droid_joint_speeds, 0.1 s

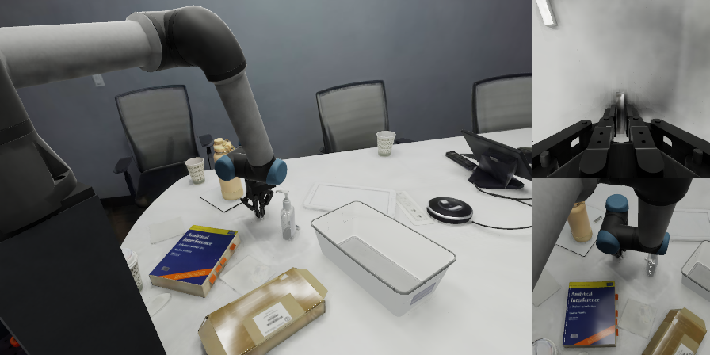R joints -181 0 70 -161 -90 121, 655 126 23, 0 0 -100, -85 53 0, 9. Camera -77 -452 645, 72 52 -46, 54 -84 -11

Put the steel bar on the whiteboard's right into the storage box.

[0.00, -0.03, 0.02, 0.02, 0.00, 0.00, 1.00]
